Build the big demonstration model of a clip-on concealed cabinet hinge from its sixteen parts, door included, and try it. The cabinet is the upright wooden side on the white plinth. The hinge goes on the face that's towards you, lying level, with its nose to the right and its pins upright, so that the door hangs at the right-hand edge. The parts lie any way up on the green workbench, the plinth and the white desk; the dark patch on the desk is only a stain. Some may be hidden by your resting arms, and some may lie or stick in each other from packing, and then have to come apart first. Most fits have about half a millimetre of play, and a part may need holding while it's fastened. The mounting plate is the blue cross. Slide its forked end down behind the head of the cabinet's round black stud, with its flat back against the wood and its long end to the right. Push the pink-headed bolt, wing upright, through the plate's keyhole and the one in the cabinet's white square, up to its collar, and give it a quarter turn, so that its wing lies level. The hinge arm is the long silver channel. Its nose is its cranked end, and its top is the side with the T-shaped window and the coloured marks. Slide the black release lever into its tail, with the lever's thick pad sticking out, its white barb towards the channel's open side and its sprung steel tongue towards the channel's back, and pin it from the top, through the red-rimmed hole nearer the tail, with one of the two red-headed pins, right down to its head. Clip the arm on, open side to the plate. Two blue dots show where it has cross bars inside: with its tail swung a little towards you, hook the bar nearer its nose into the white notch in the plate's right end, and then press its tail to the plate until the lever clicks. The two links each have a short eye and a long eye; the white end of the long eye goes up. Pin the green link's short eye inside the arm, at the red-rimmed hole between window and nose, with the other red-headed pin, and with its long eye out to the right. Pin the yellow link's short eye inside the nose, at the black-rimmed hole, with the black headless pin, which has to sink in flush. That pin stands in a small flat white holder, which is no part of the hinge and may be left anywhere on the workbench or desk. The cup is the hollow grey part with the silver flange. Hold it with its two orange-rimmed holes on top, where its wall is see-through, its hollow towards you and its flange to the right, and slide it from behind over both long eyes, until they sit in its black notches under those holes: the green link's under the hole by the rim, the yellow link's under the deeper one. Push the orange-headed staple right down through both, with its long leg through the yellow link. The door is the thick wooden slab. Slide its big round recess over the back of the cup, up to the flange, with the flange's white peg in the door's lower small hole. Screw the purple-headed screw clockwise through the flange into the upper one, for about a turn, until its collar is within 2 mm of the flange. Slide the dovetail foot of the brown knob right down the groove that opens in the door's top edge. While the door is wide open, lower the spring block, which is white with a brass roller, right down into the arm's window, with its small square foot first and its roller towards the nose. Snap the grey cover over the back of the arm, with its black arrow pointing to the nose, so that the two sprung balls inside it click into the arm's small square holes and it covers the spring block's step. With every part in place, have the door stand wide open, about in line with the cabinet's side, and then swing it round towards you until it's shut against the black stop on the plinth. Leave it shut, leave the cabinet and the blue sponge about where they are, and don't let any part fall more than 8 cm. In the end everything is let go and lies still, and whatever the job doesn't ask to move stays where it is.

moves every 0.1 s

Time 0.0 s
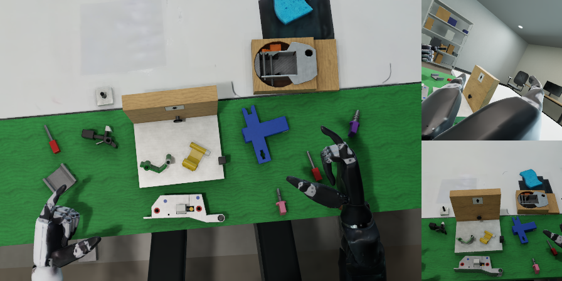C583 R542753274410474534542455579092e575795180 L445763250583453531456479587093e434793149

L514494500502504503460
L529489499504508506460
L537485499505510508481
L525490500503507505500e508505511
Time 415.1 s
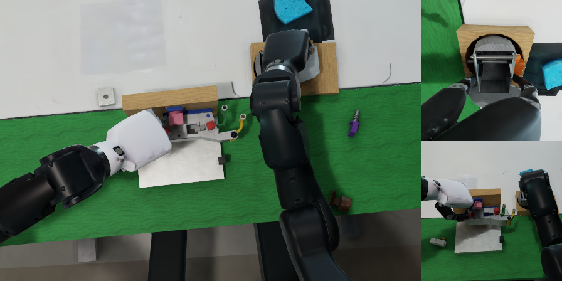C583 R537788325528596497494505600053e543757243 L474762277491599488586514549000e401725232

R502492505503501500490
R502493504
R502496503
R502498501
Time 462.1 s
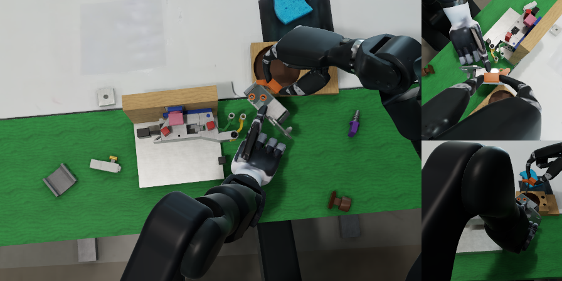C583 R529747305465586463427500568022e594719253 L525776298525490596504599509053e492691245

L493504495503500495490
L492504494504500494490
L491506493504500495490
L494507494
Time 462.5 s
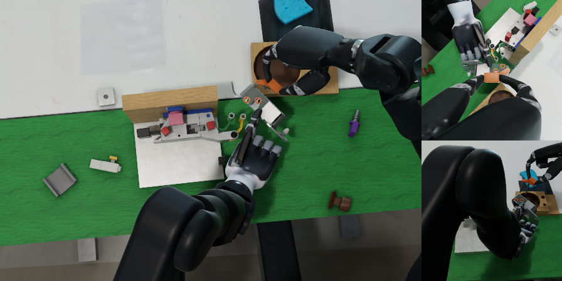C583 R529747305465586463427500568022e594719253 L523776297525482595511598516053e489694247

L497506497
L499503498
hold
hold
L498501498
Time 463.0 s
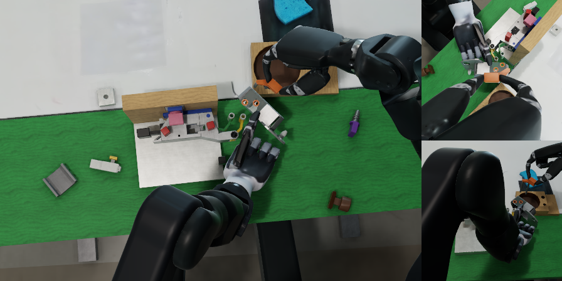C583 R529747305465586463427500568022e594719253 L522777296524482595512598516053e489695247

L496501497
L495501496
L495501495
L497501497
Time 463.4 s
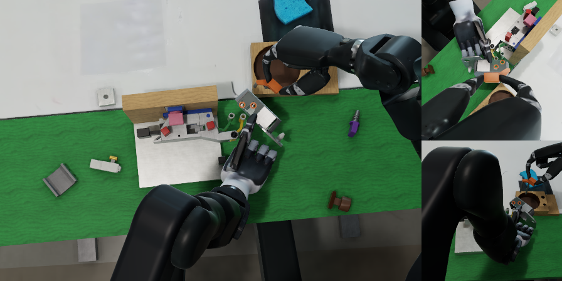C583 R529747305465586463427500568022e594719253 L521777295525482595512598516053e488694247

L499501499
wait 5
L497501498499499500490
L494501498
L495500498
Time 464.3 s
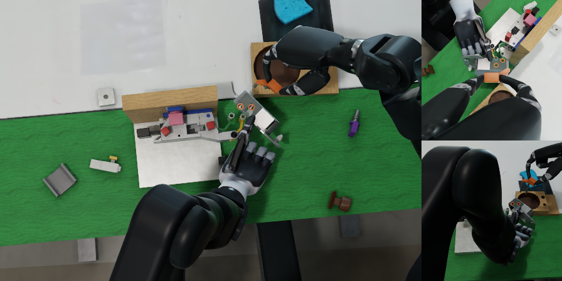C583 R529747305465586463427500568022e594719253 L520777295524483595512598515053e488694247

L497499500
hold
hold
hold
L500498501
L500498501
hold
hold
hold
L500501500
L500503500
L500503500
L500503500
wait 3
L501504500
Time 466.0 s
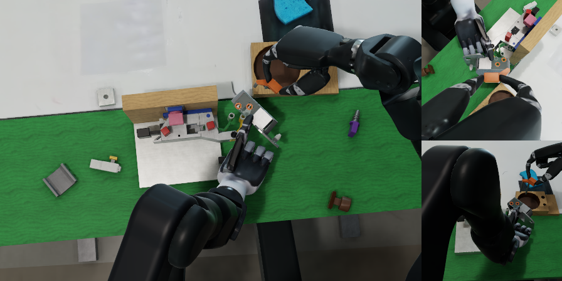C583 R529747305465586463427500568022e594719253 L519777295524483596512598515053e488694248

L501507500
L501505500
L501503499
hold
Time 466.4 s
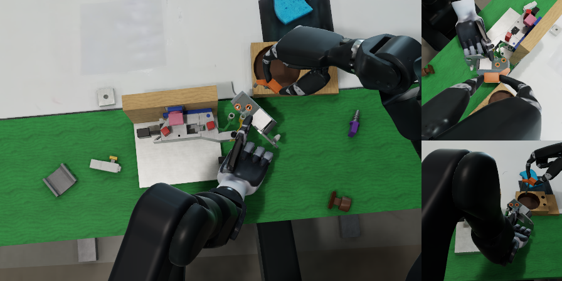C583 R529747305465586463427500568022e594719253 L519779295523483596512598514053e488696248

hold
hold
L501502501
L500505501
L500505500
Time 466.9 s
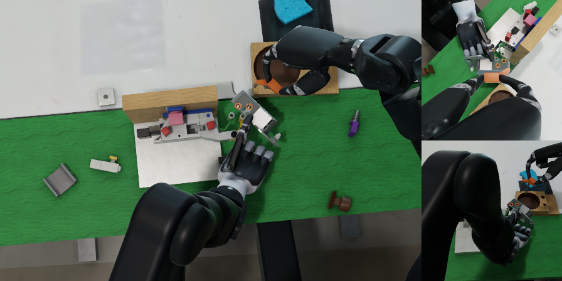C583 R529747305465586463427500568022e594719253 L519779295523482596512598516053e488696248

L500504499
L500503498
L500500500500500500490
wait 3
L500502498
L499503497498500500490
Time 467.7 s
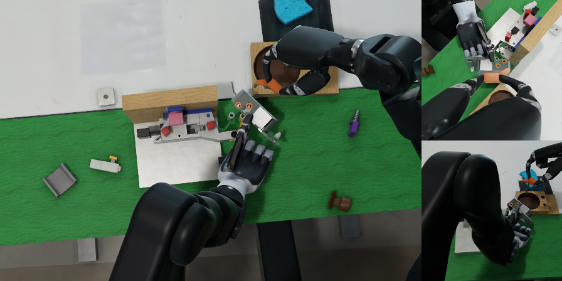C583 R529747305465586463427500568022e594719253 L520779296523481596512598516053e488697248

L500505497
L500506498
L500506498
L499505498
L500500500500500500490
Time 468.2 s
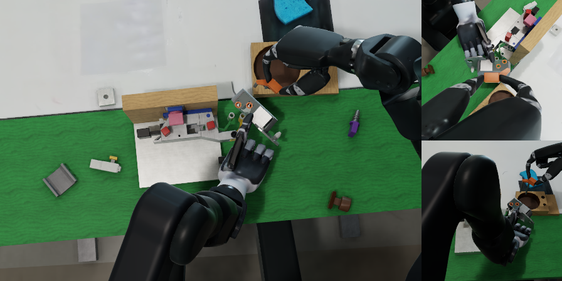C583 R529747305465586463427500568022e594719253 L520779296523481596512598516053e488697248

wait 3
L499501498495500504490
L498501498490500508490
L498500498488500511490
L498498498489500511490
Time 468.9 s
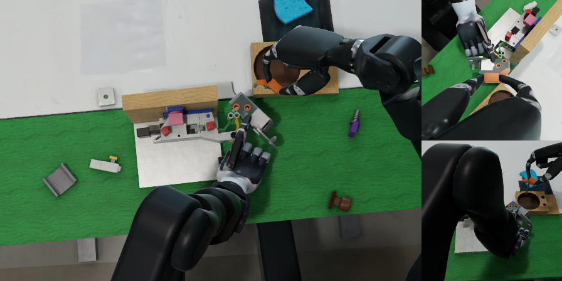C583 R529747305465586463427500568022e594719253 L518782294524498597501600502053e489692247

L501494501495500506490
L503491504
L501495502
L500498501
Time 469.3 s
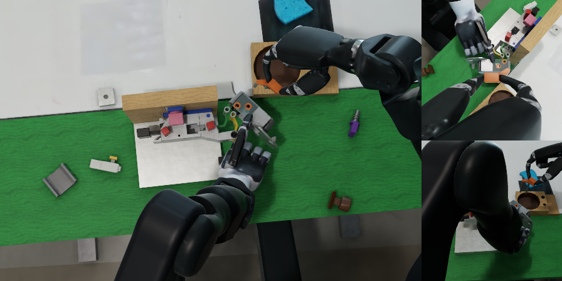C583 R529747305465586463427500568022e594719253 L518780295524501597498600500053e490690245

L501498500
hold
hold
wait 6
L499500501503502497490
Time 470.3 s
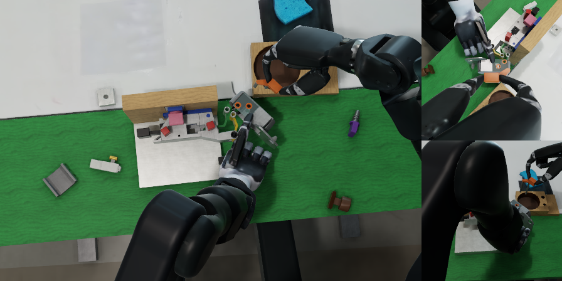C583 R529747305465586463427500568022e594719253 L519779295524499597498600501053e490690245

L498500502506504493490
L498501502507505492490
L493503501506503492490
L494502500505503494490
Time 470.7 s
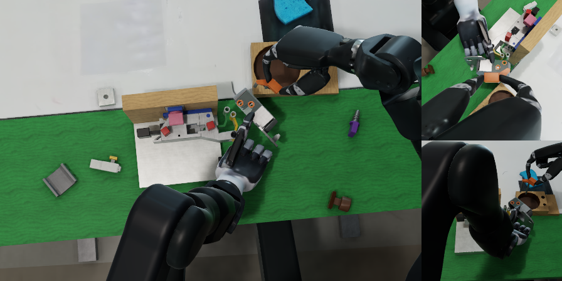C583 R529747305465586463427500568022e594719253 L519778296530487595509599511053e486693248

L493503499503502495490e482511509
L495502499501501497490e485507507
L495502500
L499502499
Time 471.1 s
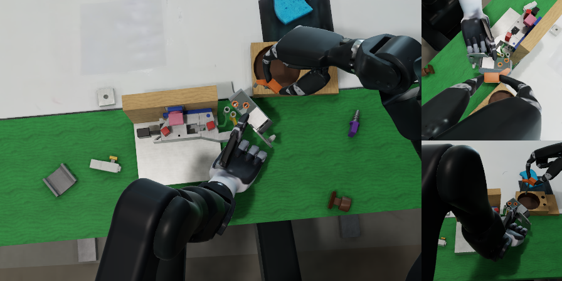C583 R529747305465586463427500568022e594719253 L518779296530485594512599512053e482695250

hold
hold
L499500499
L497499498
L495499497
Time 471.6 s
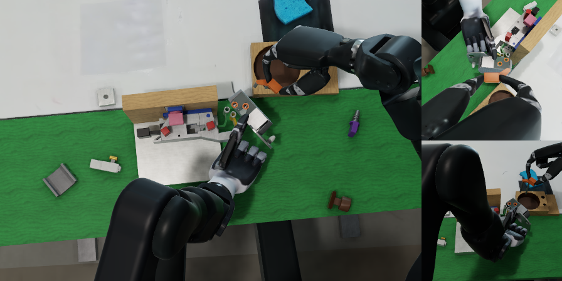C583 R529747305465586463427500568022e594719253 L517778295531484594512598512053e482695250

L495500497
L495500498
L495499498
L496500499
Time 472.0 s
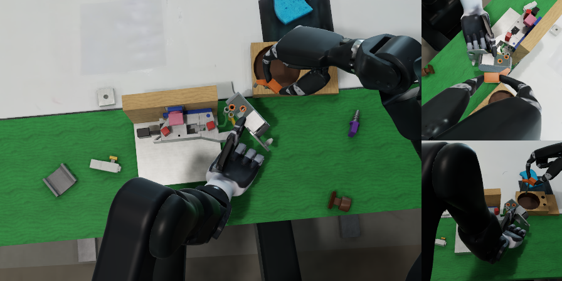C583 R529747305465586463427500568022e594719253 L516778294531485594513598512053e481695250

L498500500
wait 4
L500500502
L501500503
L500500503
L498500504
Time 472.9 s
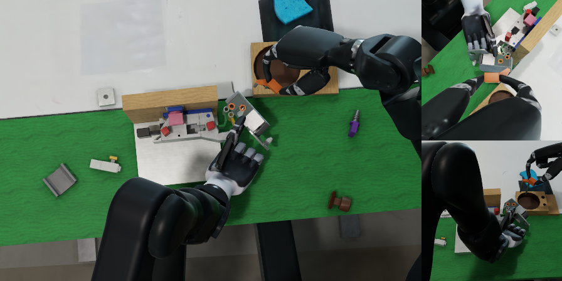C583 R529747305465586463427500568022e594719253 L516778295531484594513598513054e481694250

L497500505
L496500505
L498500504
hold
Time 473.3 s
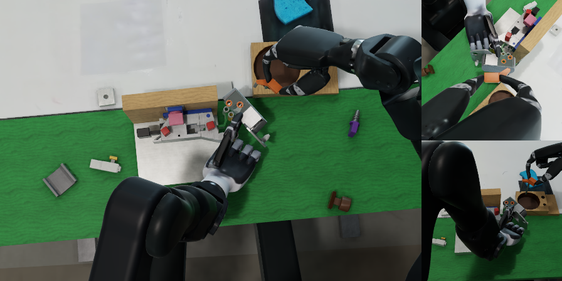C583 R529747305465586463427500568022e594719253 L515778296531484594513598513054e480694250

hold
hold
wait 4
L499501498
L498501496
